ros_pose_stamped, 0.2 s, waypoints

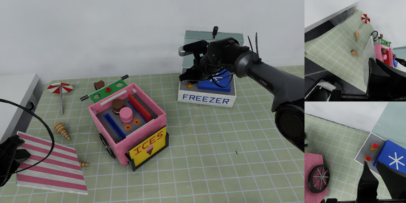R 542 -119 120, 48 19 -86, 36 -93 -1, 31. L 206 305 225, 69 -3 -72, 51 -68 53, 5. Camera 17 9 606, 66 3 -75, 0 -100 -5
right_pose: {position: {x: 0.5424, y: -0.1191, z: 0.1203}, orientation: {x: -0.948, y: -0.174, z: -0.262, w: 0.052}}
right_gripper: {position: 0.0311}
left_pose: {position: {x: 0.2056, y: 0.3045, z: 0.2255}, orientation: {x: 0.852, y: 0.366, z: 0.336, w: 0.165}}
left_gripper: {position: 0.0049}

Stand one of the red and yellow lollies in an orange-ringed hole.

right_pose: {position: {x: 0.5425, y: -0.1193, z: 0.1203}, orientation: {x: -0.948, y: -0.174, z: -0.261, w: 0.052}}
right_gripper: {position: 0.0304}
left_pose: {position: {x: 0.2056, y: 0.3044, z: 0.2257}, orientation: {x: 0.852, y: 0.366, z: 0.337, w: 0.165}}
left_gripper: {position: 0.0000}
